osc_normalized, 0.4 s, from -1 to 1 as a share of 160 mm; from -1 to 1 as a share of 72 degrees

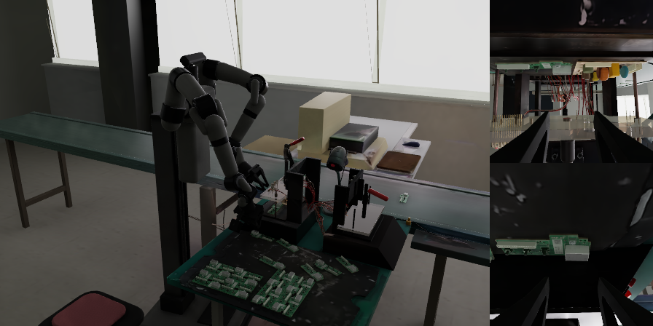R 347 -233 63, 13 42 -90, -96 29 0, 42. L 336 -63 151, 81 -9 -57, 13 99 3, 38. Camera 816 -1661 864, -31 89 -34, 94 33 0

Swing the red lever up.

[0.000, 0.000, 0.000, 0.000, 0.000, 0.000, 0.03, 0.162, -0.049, -0.103, -0.002, -0.011, -0.014, 0.14]
